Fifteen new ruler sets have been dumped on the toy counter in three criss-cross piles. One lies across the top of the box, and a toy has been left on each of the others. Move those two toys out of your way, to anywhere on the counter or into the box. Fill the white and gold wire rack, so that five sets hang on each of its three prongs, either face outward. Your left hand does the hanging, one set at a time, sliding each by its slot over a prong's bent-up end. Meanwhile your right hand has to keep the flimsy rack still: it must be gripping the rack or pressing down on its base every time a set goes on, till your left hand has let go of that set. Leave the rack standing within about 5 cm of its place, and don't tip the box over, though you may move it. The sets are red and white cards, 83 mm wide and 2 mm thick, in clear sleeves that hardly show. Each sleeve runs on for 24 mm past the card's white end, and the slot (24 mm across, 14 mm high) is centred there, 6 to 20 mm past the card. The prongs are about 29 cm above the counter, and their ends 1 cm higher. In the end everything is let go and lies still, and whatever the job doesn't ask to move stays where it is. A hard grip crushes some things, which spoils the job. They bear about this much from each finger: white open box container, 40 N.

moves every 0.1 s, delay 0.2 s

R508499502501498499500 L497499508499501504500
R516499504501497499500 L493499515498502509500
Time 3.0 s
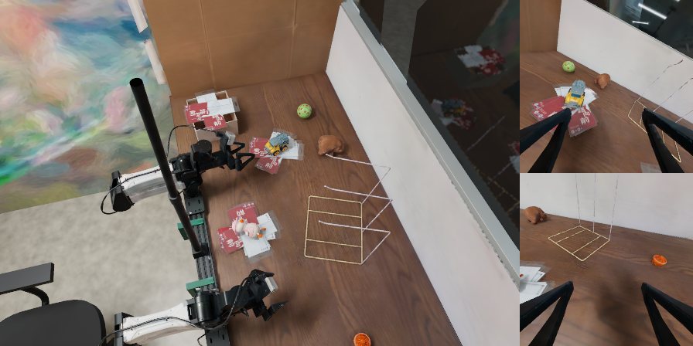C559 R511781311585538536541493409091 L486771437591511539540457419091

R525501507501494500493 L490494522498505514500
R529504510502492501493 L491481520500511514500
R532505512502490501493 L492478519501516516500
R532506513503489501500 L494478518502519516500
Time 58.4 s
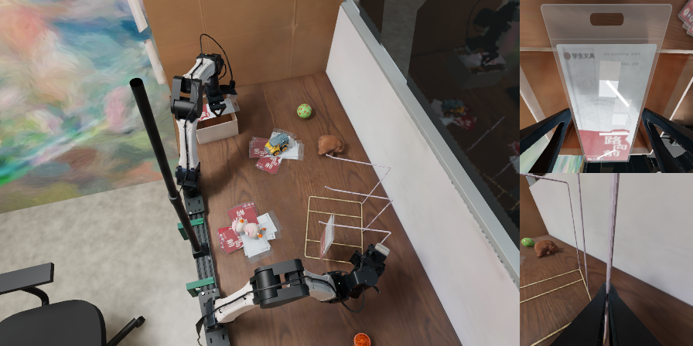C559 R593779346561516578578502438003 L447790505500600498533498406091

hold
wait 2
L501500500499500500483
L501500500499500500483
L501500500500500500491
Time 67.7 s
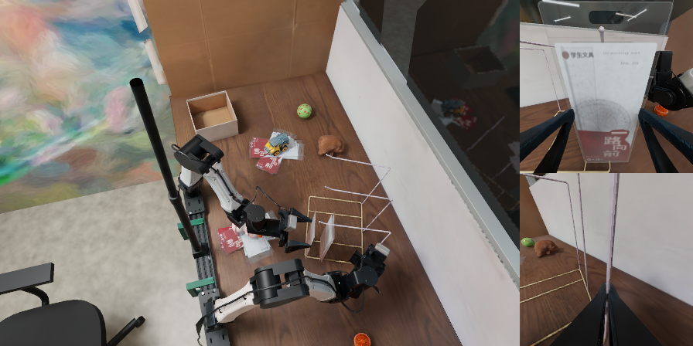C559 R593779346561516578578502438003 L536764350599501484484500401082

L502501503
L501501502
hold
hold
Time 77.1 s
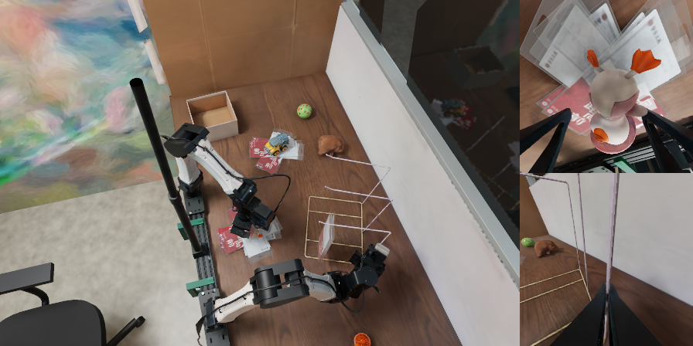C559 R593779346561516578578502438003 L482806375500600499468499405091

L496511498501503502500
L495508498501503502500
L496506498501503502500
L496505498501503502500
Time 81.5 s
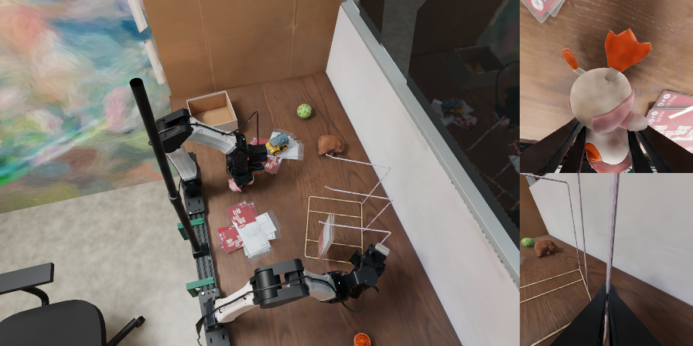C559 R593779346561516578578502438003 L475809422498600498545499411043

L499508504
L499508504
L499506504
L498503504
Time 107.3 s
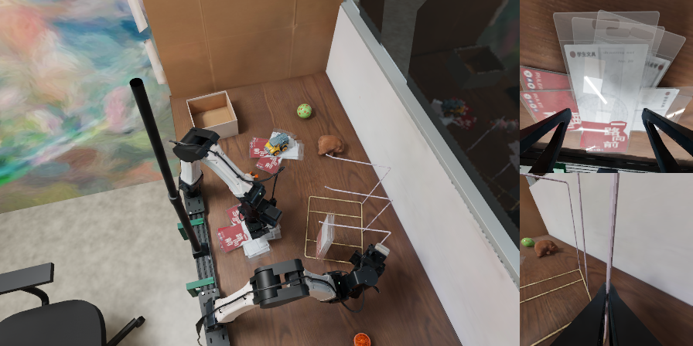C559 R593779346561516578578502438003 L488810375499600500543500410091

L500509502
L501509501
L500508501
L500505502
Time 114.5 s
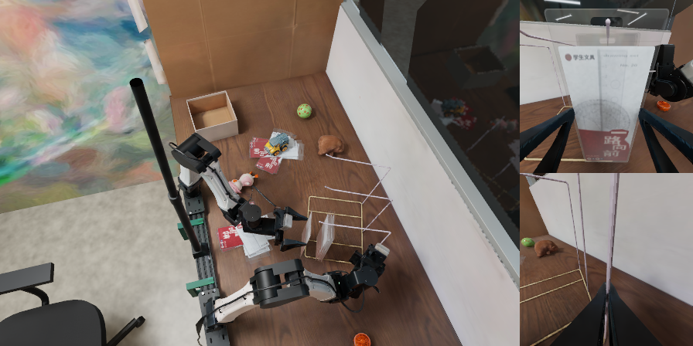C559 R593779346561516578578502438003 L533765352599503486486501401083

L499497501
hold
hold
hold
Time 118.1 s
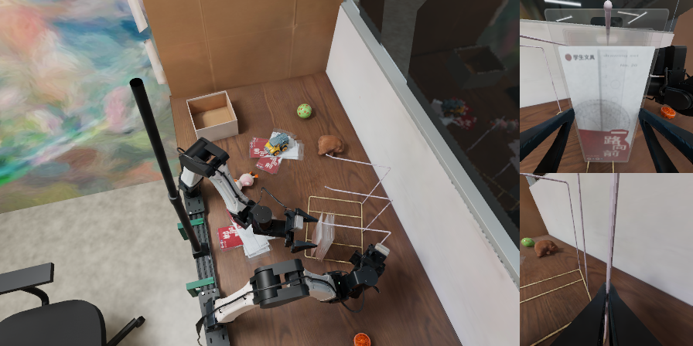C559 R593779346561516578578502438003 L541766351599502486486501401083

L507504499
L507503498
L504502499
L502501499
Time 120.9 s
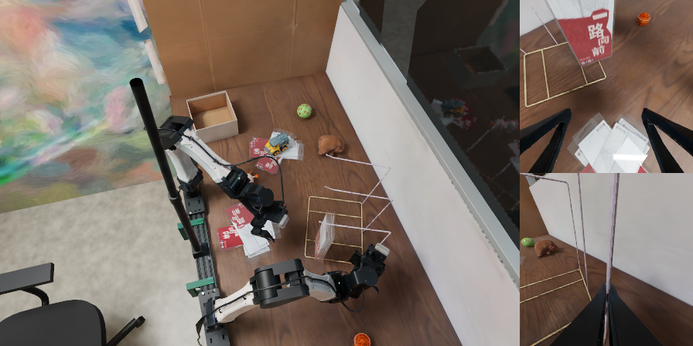C559 R593779346561516578578502438003 L510786362555575464446499416091

L478503503510517511500
L479507504511517512500
L479512505513516513500
L480513506513516512500
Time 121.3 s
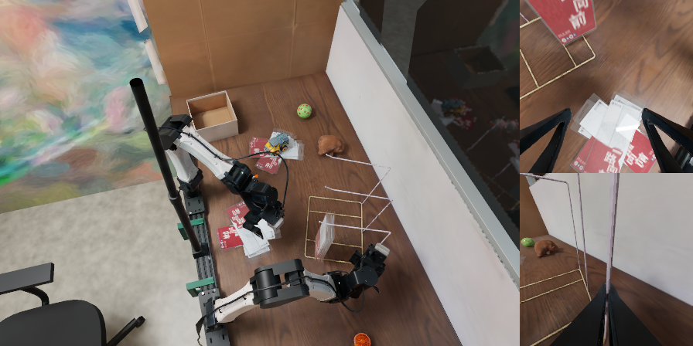C559 R593779346561516578578502438003 L502788365535587466433498426091

L481513505514516511500
L480514505515517511500
L480516505516517510500
L481517506517517509500
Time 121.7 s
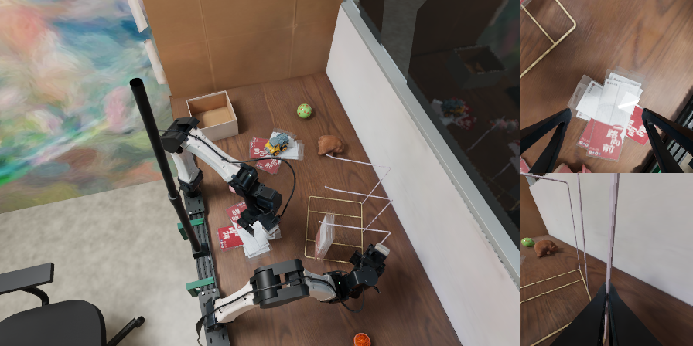C559 R593779346561516578578502438003 L496793368517595475425496435091

L483517506518516508500
L486516505517514506500
L489513505514512504500
L493511503509508501500
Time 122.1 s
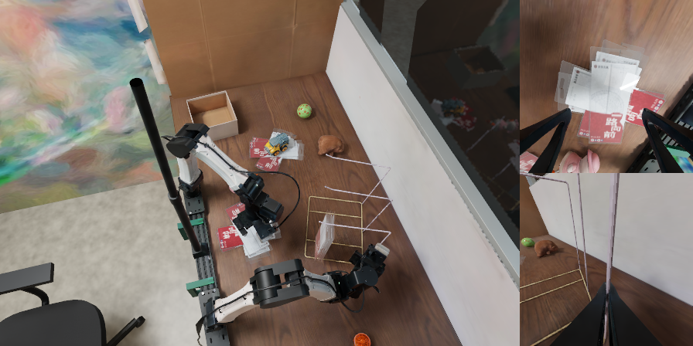C559 R593779346561516578578502438003 L490799369500599490415495447091

L496510502505504499500
L496510501504503499500
L494511502504502500500
L491513504504501501500
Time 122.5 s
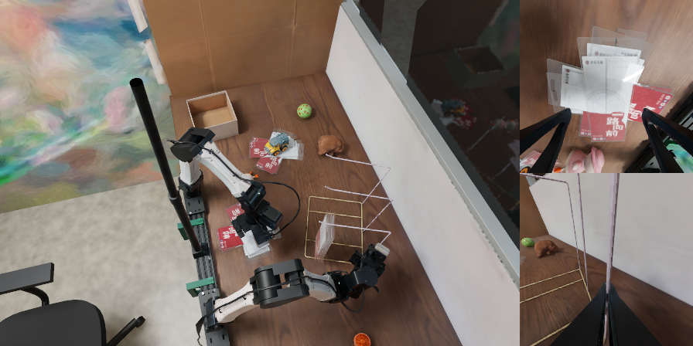C559 R593779346561516578578502438003 L489802369498600497412497453091

L490514504504501501500
L489515505504501502500
L488513505504501502500
L489510506504501502500
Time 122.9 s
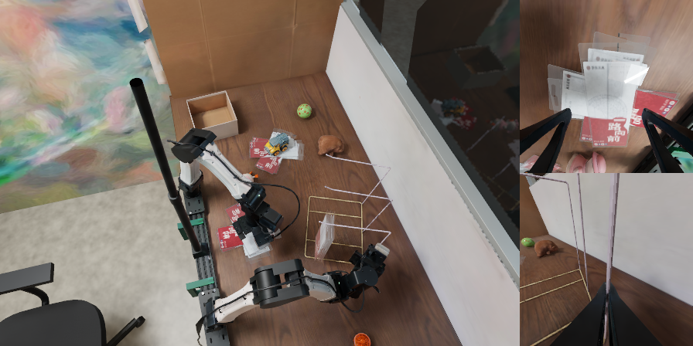C559 R593779346561516578578502438003 L490805368500600497411498454091

L489507506504501502500
L490507506504501502500
L490507506504500502500
L490507505504500502500
L492505505503500501500
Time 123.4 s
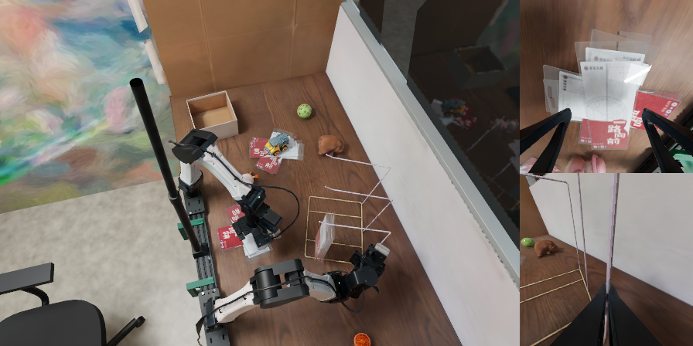C559 R593779346561516578578502438003 L489806368499600497411498454091

L495503503
L497501502
hold
hold
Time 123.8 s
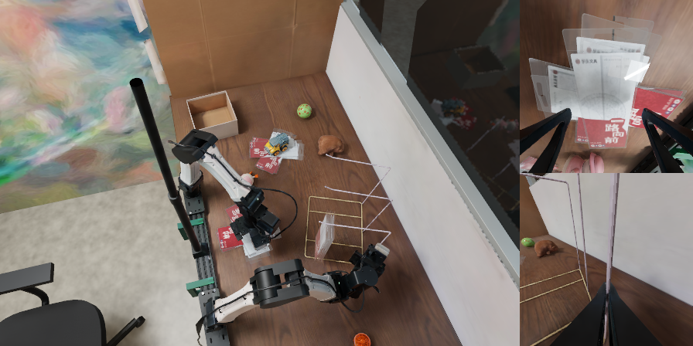C559 R593779346561516578578502438003 L487807369498600500411498454091

hold
hold
hold
L501504500
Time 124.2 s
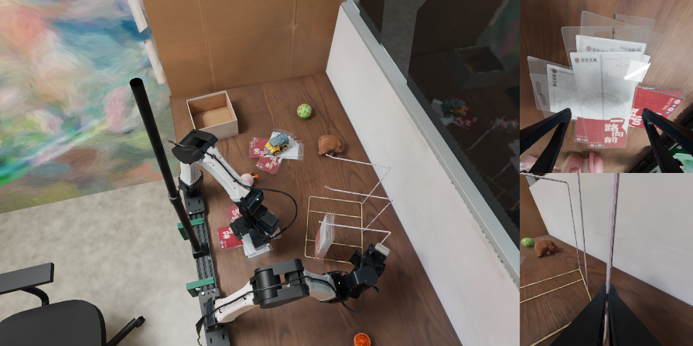C559 R593779346561516578578502438003 L487808370497600501411498454091

L501509499500499500500
L501512500
L500512500
L499512501
L499512501
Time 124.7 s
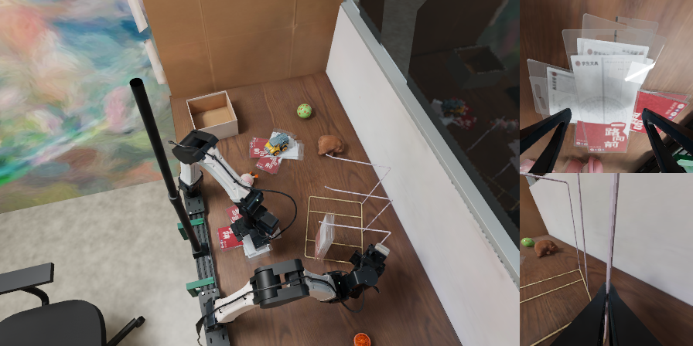C559 R593779346561516578578502438003 L487810369499600500412499453091

L499510501
L498511501
L499511501
L499510501
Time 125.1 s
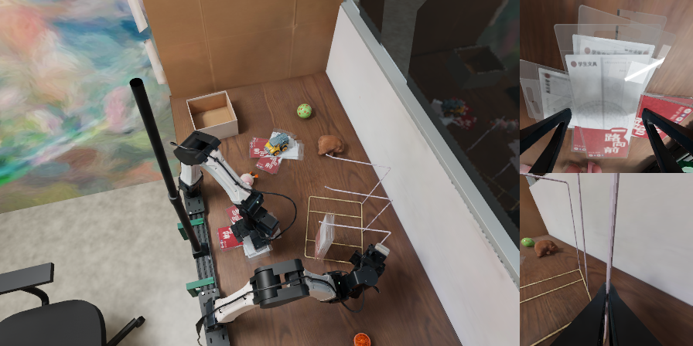C559 R593779346561516578578502438003 L487812369499600500412499453091

L499507501
L499505501
L500505501
L500504501
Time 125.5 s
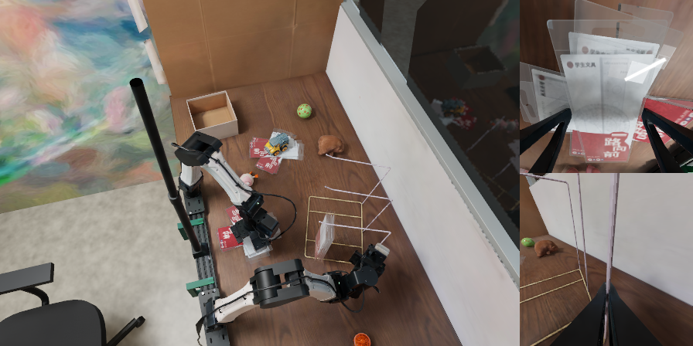C559 R593779346561516578578502438003 L487814369498600500412498453091

L500504501
L500504501
L499503501
L499503501
L499503500
L499503501
L499502500
L499502500
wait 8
L499501500500499501483
L499501500500499501483
L499501501500499501491
L499501501500499501491
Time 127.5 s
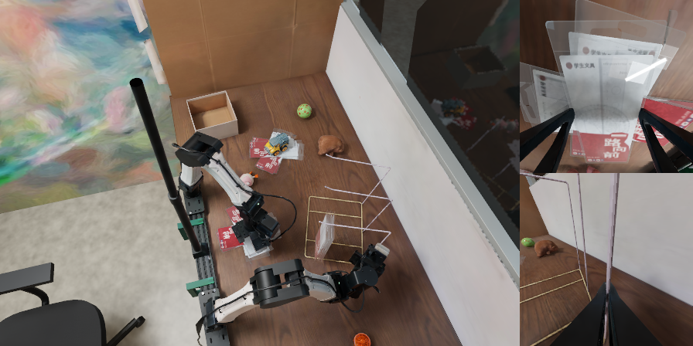C559 R593779346561516578578502438003 L487814369498600500412499453083

L499493500500499501491
L499486500
L500474499
L503463497
L514453491491495492490
L526446485484491486490
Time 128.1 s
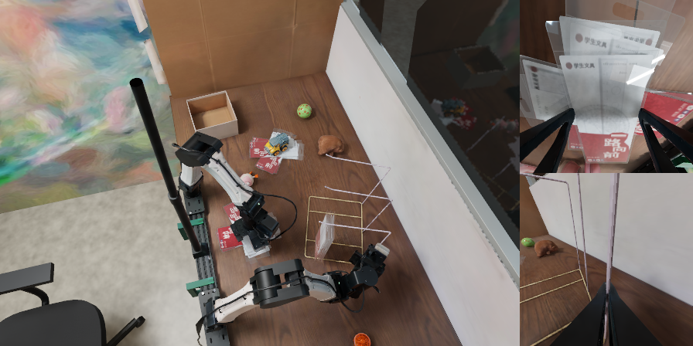C559 R593779346561516578578502438003 L484812372491599505412495452082

L529442484480488483490
L530444486478486483490
L529448489477485484490
L528450492477485484490
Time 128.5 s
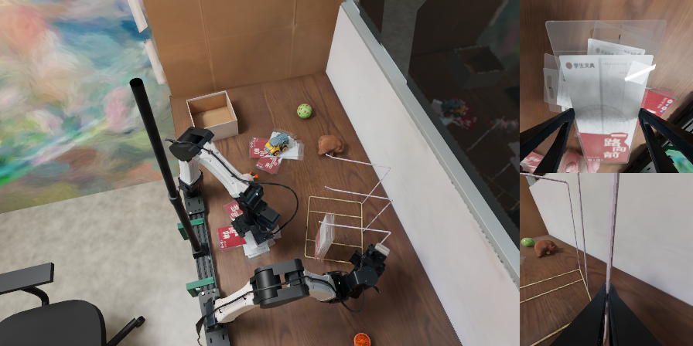C559 R593779346561516578578502438003 L490801369503600493417499445082

L524453496478486484490
L520457499479486484490
L517461502481487484490
L517463504481486484490
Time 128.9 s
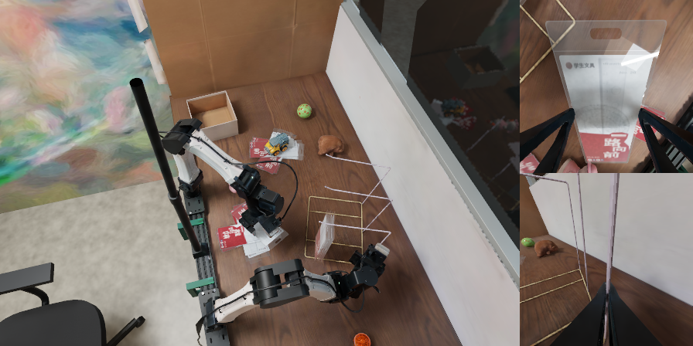C559 R593779346561516578578502438003 L498792368521595477425500434082

L518464506482487484490
L517464508482487483490
L517465508483487482490
L516465509484487482490
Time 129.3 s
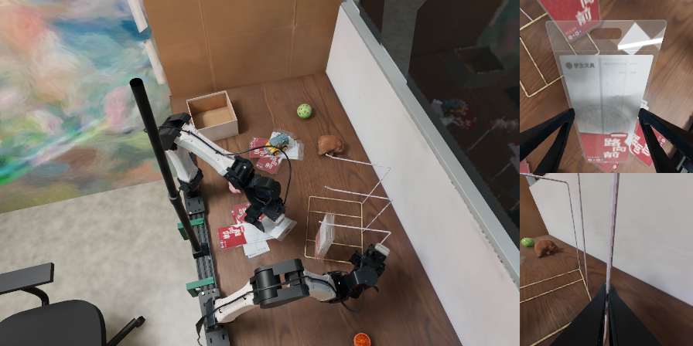C559 R593779346561516578578502438003 L507784369543583465436501423082

L517466510485487482490
L518467513486486482490
L518468514487486481490
L518468516488485480490
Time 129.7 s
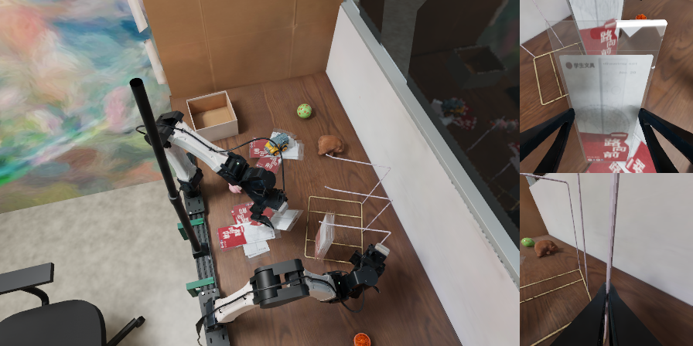C559 R593779346561516578578502438003 L513778370560569460445500417082

L518468517489485480490
L519469518490484480490
L519469519491484479490
L520471519492484479490
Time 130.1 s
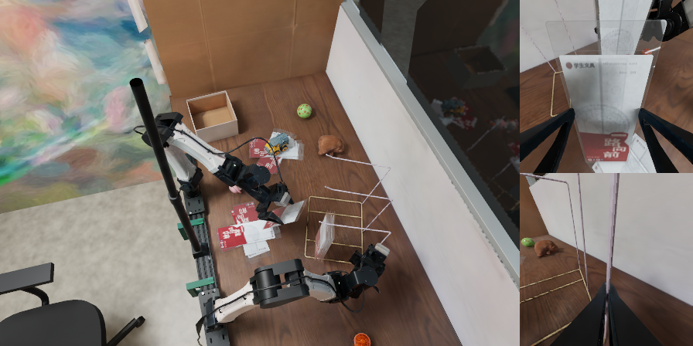C559 R593779346561516578578502438003 L520773372577550461456499410082

L520477519493484480490
L520483518494484482490
L512489515497488489490
L511489513498489490490
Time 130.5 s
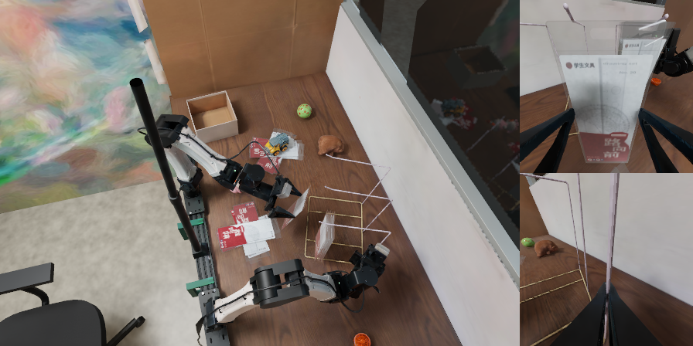C559 R593779346561516578578502438003 L528765375592524469469499405082

L512483511497490487490
L512483510497491487490
L507489509499493491490
L506489507500495494490
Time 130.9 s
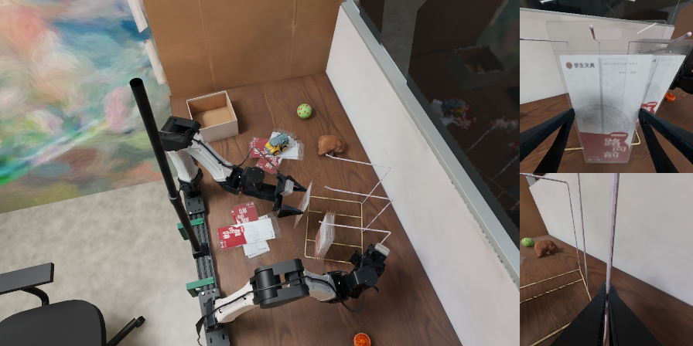C559 R593779346561516578578502438003 L534763378597510480480499402082

L506488505500496495490
L508485503500497494490
L509481502500497493490
L510478501500498493490
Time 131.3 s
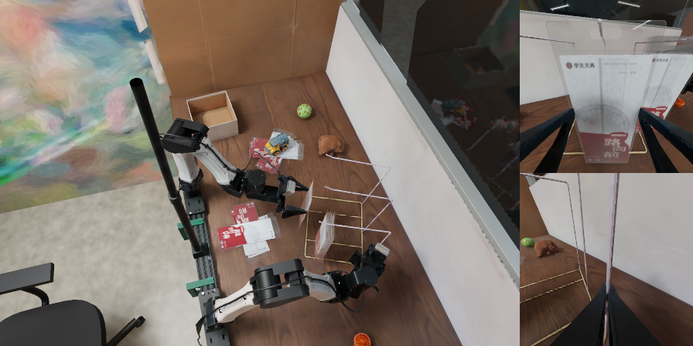C559 R593779346561516578578502438003 L535765379598509483483499401082

L510474501499498492490
L508472500499498492490
L506473500499499493490
L505474501499499493490
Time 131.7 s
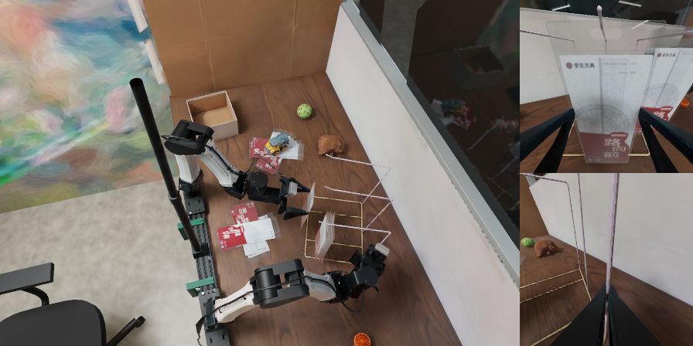C559 R593779346561516578578502438003 L537766379598509484484500401082

L504474500499499493490
L504474500499499493490
L504473500499499493490
L503477500499499494490
L501482501499500495490
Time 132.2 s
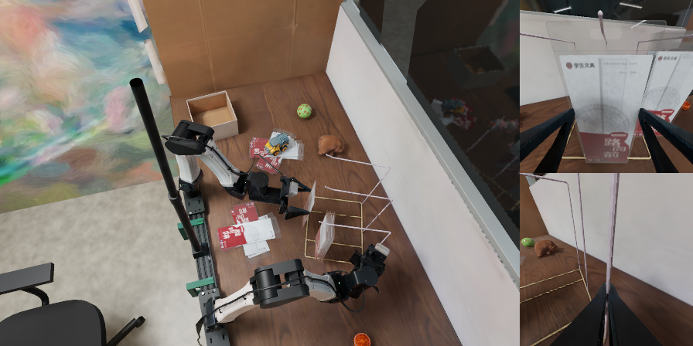C559 R593779346561516578578502438003 L538764379599506485485500401082

L499486501499500496490
L499489501
L499493501
L500497500
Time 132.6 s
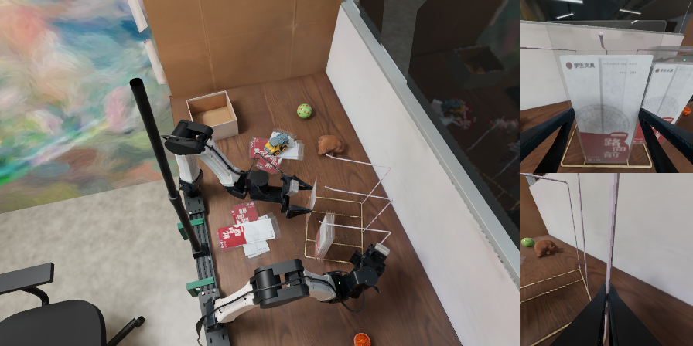C559 R593779346561516578578502438003 L538761379599503485485500401082

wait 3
L503500501
L506500502
L507501502501500501490
L508505502
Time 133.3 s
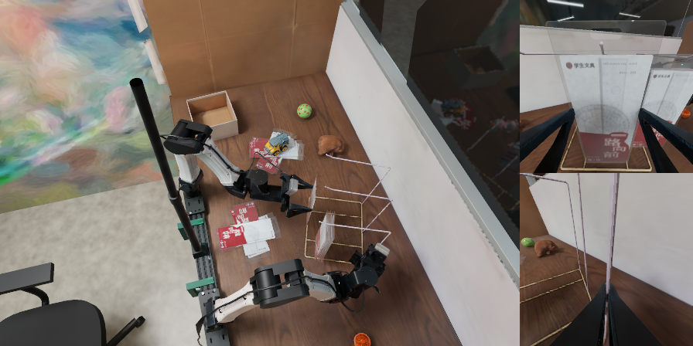C559 R593779346561516578578502438003 L539759379599501486486500401082

L509509502501500503490
L509511502502501504490
L507515500502501505490
L505517498502502505490
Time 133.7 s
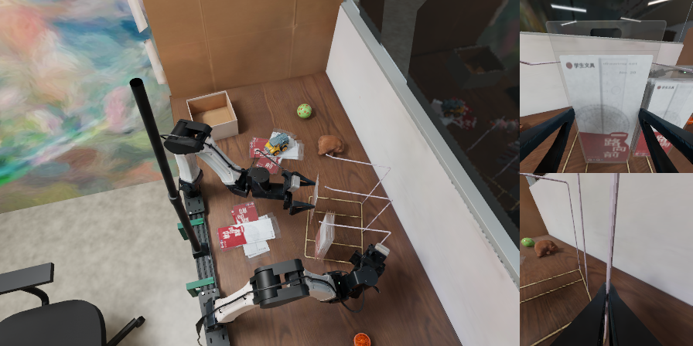C559 R593779346561516578578502438003 L541756380599499487487499401082

L504518497502502505490
L504518498502501504490
L503517498502501504490
L503517499502501504490
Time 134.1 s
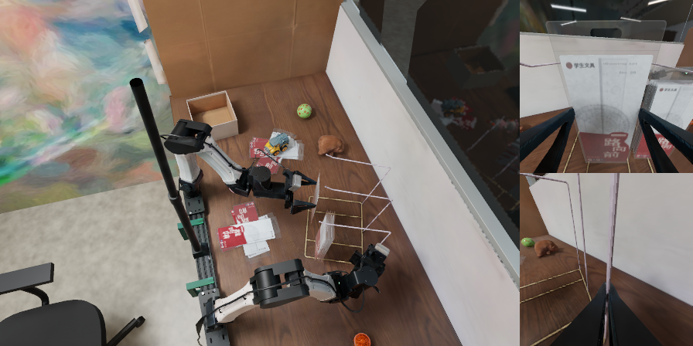C559 R593779346561516578578502438003 L541756381599499487487499401082

L502512499501501503490
L501508499
L500505499
L500503500
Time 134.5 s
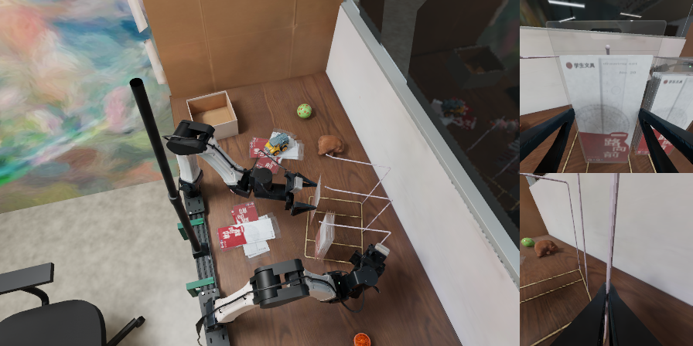C559 R593779346561516578578502438003 L542759380599502486486500401082

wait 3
L502502500
L504502500
L505501500
L506498499
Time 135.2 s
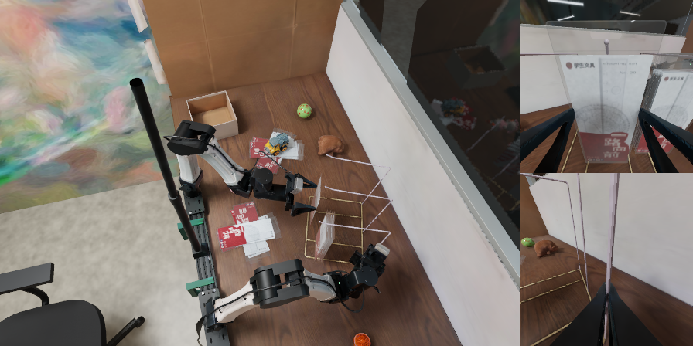C559 R593779346561516578578502438003 L542761380599503486486501401082

L507496498
L507497498
L508498499
L509500499
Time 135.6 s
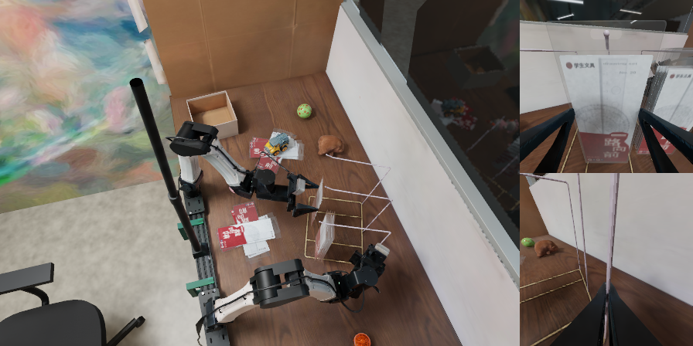C559 R593779346561516578578502438003 L544761380599504486486501401082

L510502498
L511505498
L513505498
L513505498
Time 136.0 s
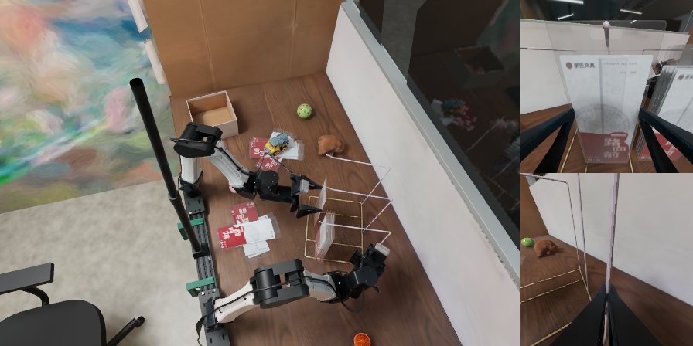C559 R593779346561516578578502438003 L547762379599503486486501401082

L509503498
L508501498
L508500498
L509500499
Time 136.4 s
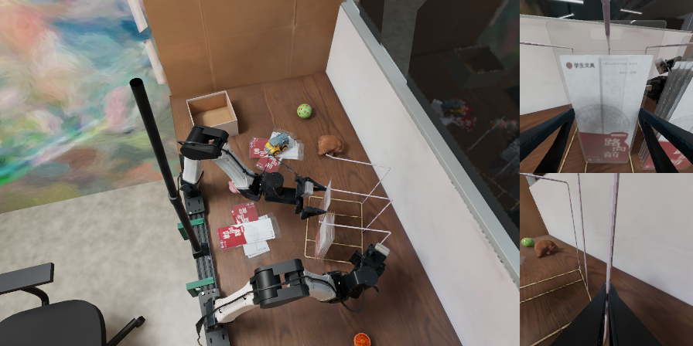C559 R593779346561516578578502438003 L551764379599503486486501401082

L509499499
L509500498
L509500498
L507500498
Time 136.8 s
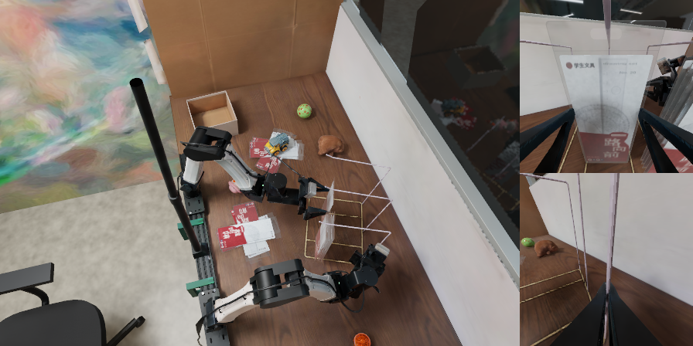C559 R593779346561516578578502438003 L554764378599503486486501401082

L504500499
L502500500
hold
hold
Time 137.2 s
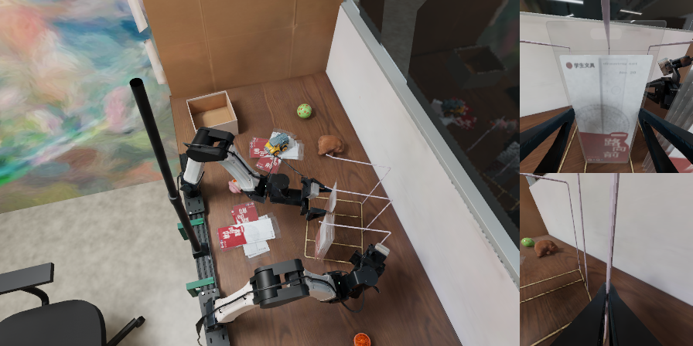C559 R593779346561516578578502438003 L555764378599503486486500401082

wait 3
L501500500500500500514
L501500500500500500510
L500500500500500500507
hold
L491501501
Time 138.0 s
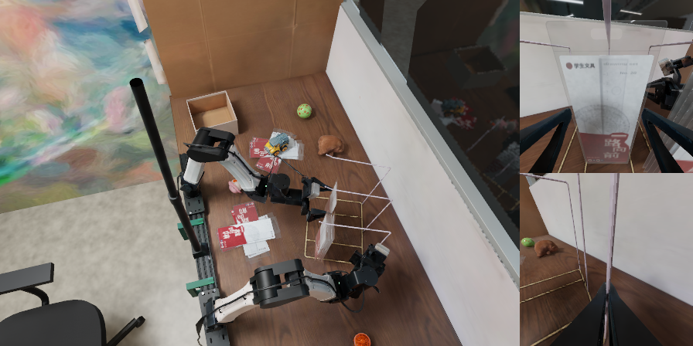C559 R593779346561516578578502438003 L556764378599503486486500401091

L482501502
L468501504
L458497505
L456493503500498505500
L458497500501497512500
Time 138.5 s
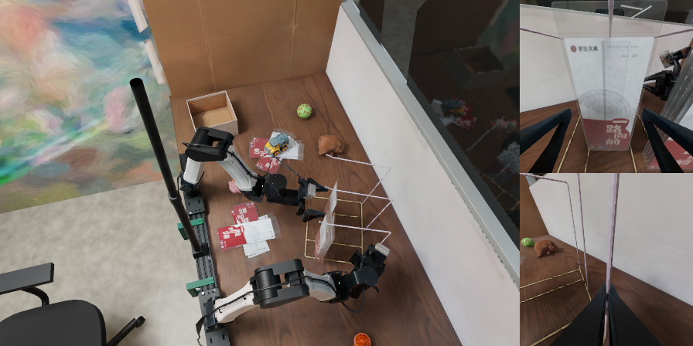C559 R593779346561516578578502438003 L549768380599506486486501401091

L460502499500495516500
L463503501499493517500
L464508502499491519500
L466507501498491518500
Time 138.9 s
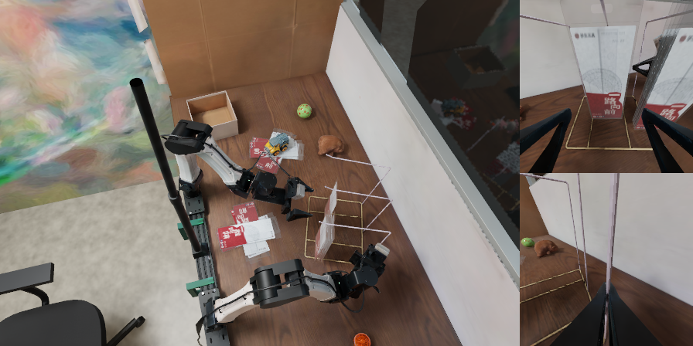C559 R593779346561516578578502438003 L538770380596525488487503401091

L471499500497490515500
L475494498496490514500
L476495497495490514500
L477497496495490515500
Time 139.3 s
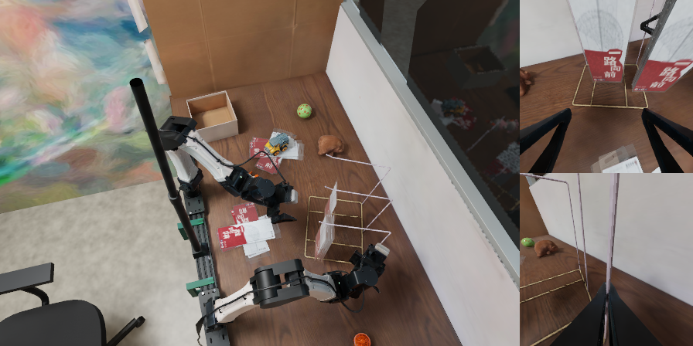C559 R593779346561516578578502438003 L525780380584554496492505400091

L476499495494490515500
L477501494494490515500
L477506492494490516500
L477512490494491518500
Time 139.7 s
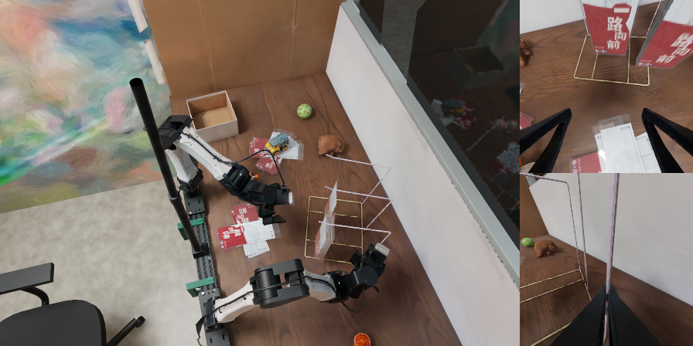C559 R593779346561516578578502438003 L514784381566575504501504400091

L476516489494492520500
L475517489494492521500
L475518487493492521500
L475518487493493521500
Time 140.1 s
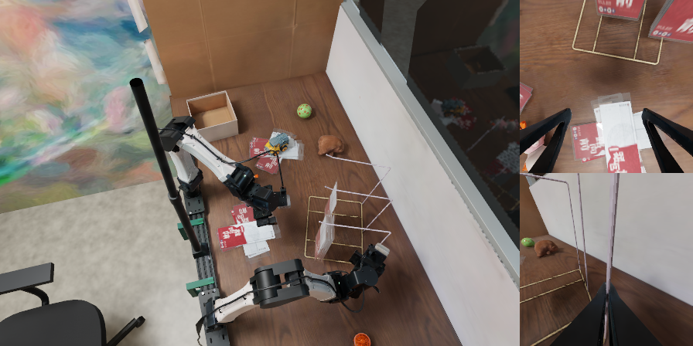C559 R593779346561516578578502438003 L505789380543590508509504400091

L475520487492493521500
L475521487492493522500
L477521488493494521500
L481519490494494518500
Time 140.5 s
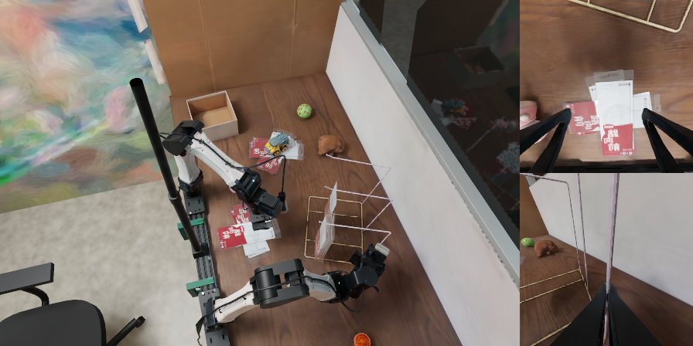C559 R593779346561516578578502438003 L497796377518598505515503401091

L485516492494494515500
L490513494496496509500
L494512495497497504500
L496510496
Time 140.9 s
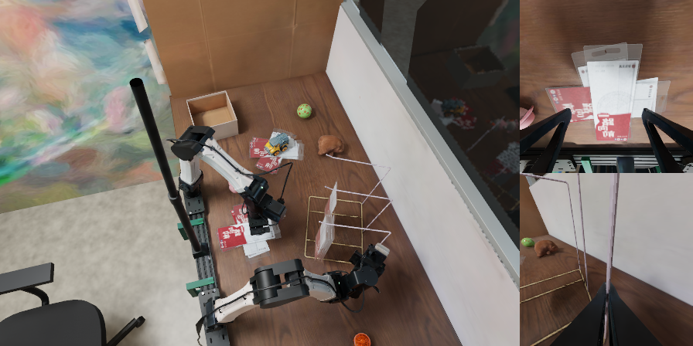C559 R593779346561516578578502438003 L492802375501600502519501402091

L495511499
L492514501
L490516502502499503500
L489516502502500503500
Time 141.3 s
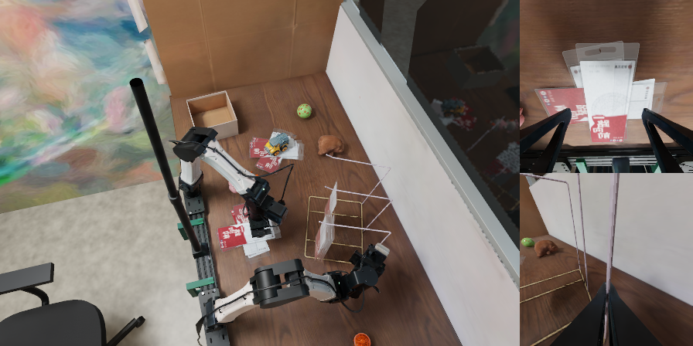C559 R593779346561516578578502438003 L493803373501600498520498402091

L490513502502500503500
L490510503502500502500
L491508503
L491507503
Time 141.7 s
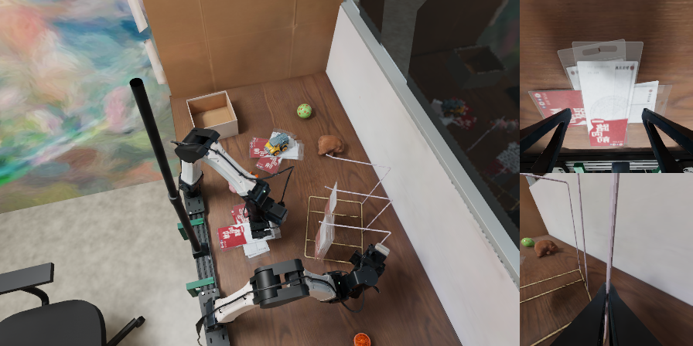C559 R593779346561516578578502438003 L493806373500600499521499402091

L491507503
L491507503
L493505503
L496502501
